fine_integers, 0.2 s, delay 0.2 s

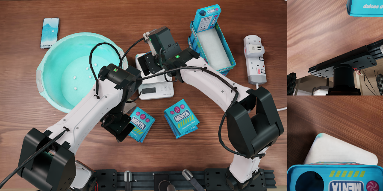R 421 16 110, 50 28 -82, 48 -88 -1, 88. L 154 166 139, -33 24 -91, -60 -80 0, 88. Camera 25 43 903, 30 1 -95, -1 -100 -2
42092,1614,11035,-27679,-7042,-8646,8785,15356,16628,13922,-28012,9268,6022,8787

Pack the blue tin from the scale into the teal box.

42121,1621,11067,-27666,-7046,-8657,4648,15349,16636,13943,-28022,9268,6024,8800
